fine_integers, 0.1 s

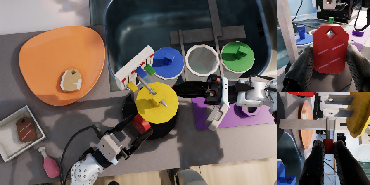R 317 -96 144, 36 93 -9, 4 8 100, 13. L 268 12 85, 42 -91 0, -91 -42 1, 42. Camera 163 45 803, 25 -7 -97, -28 -96 0
31718,-9576,14445,3986,21179,19371,1342,26755,1233,8515,15262,-9673,15162,4189

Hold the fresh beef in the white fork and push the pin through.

31711,-9570,14440,3969,21201,19373,320,27623,-127,8870,14191,-8985,16175,3107
